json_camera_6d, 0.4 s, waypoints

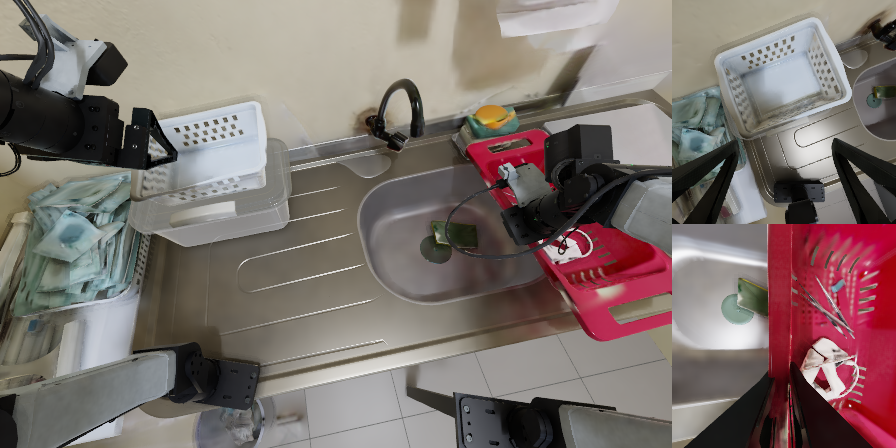R 360 2 524, 24 16 96, 92 -37 -17, 12. L -271 -99 359, 10 1 99, 99 10 -10, 98. Camera 716, -6 -48 -87
{"right": {"position": [0.360, 0.002, 0.524], "rotation": [-0.325, -0.917, 0.232, 0.915, -0.367, -0.166], "gripper": 0.012}, "left": {"position": [-0.271, -0.099, 0.359], "rotation": [0.104, -0.995, -0.001, 0.989, 0.104, -0.103], "gripper": 0.098}}

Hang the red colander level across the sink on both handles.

{"right": {"position": [0.207, 0.041, 0.513], "rotation": [-0.264, -0.914, 0.309, 0.905, -0.346, -0.249], "gripper": 0.000}, "left": {"position": [-0.271, -0.099, 0.359], "rotation": [0.104, -0.995, -0.001, 0.989, 0.104, -0.103], "gripper": 0.098}}
